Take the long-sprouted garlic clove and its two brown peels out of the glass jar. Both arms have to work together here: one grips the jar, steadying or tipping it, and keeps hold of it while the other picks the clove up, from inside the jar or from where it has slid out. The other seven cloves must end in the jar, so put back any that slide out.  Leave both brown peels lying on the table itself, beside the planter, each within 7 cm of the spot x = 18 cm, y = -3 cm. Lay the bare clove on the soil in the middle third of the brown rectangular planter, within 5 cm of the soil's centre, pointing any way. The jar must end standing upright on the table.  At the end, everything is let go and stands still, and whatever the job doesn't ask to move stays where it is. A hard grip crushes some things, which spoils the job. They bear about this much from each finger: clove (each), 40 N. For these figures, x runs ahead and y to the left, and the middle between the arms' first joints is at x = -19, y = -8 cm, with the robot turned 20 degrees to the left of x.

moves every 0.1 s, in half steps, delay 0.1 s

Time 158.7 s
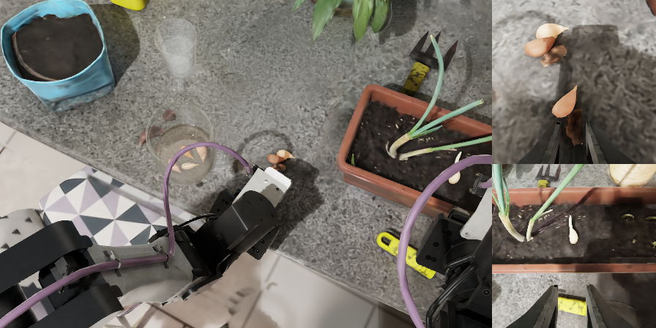C571 R569662290529569567592500461020 L507711307541572556581500441014

L500500500500500500494
L500500500500500500495
L500500500500500500495
hold
hold
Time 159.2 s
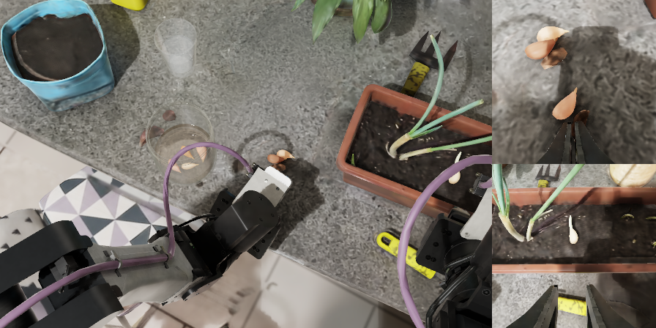C571 R569662290529569567592500461020 L508710307541571557581500441002

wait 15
L506502500
L514502501
L522502503
L528502507
L531502511
L527502515
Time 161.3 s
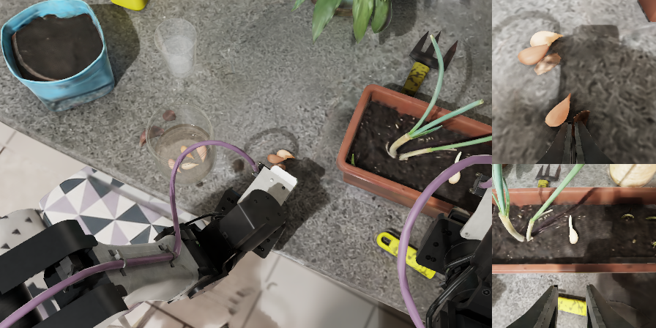C571 R569662290529569567592500461020 L510710308541572556581501441002

L525502517
L525502519
L525502521
L525502521
L519502515498500498510
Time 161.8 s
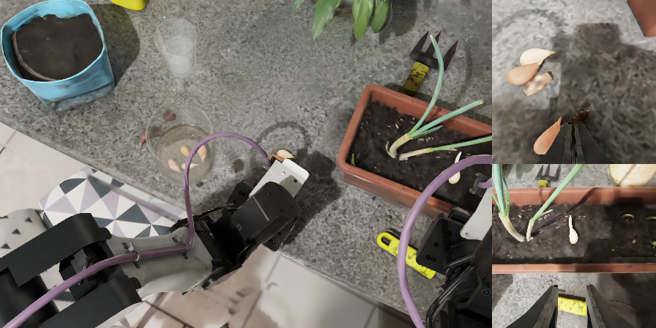C571 R569662290529569567592500461020 L514710310541572557581501441002

L512504509498500498510
L508502506498500498507
L510500508
L510500508
L510500506
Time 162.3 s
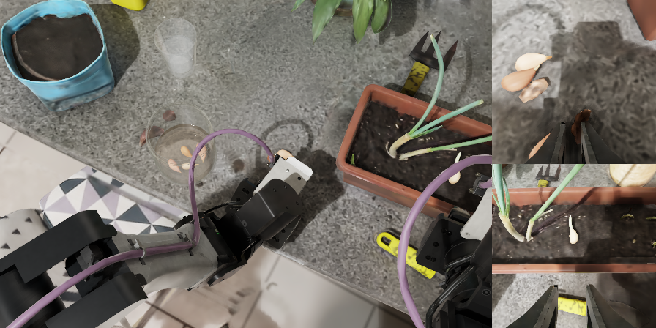C571 R569662290529569567592500461020 L515711311540572556581501441011

L506484506
L504468504
L500454502496504502515
L496442502494510504515
L494442502490516508508
